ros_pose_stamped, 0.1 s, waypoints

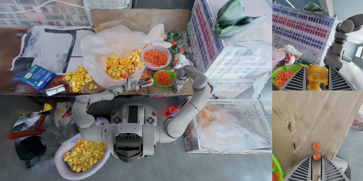R 511 -401 14, -2 2 -100, -90 -44 1, 21. L 538 -154 158, 30 -95 4, -90 -27 33, 51. Camera -143 -42 1268, 46 1 -89, 2 -100 0
right_pose: {position: {x: 0.5109, y: -0.4011, z: 0.0138}, orientation: {x: -0.849, y: 0.529, z: 0.016, w: 0.003}}
right_gripper: {position: 0.0215}
left_pose: {position: {x: 0.5381, y: -0.1540, z: 0.1578}, orientation: {x: 0.620, y: -0.310, z: 0.500, w: 0.519}}
left_gripper: {position: 0.0508}

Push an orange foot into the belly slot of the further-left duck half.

right_pose: {position: {x: 0.5107, y: -0.4010, z: 0.0131}, orientation: {x: -0.849, y: 0.528, z: 0.009, w: 0.004}}
right_gripper: {position: 0.0109}
left_pose: {position: {x: 0.5387, y: -0.1539, z: 0.1585}, orientation: {x: 0.623, y: -0.309, z: 0.499, w: 0.517}}
left_gripper: {position: 0.0413}
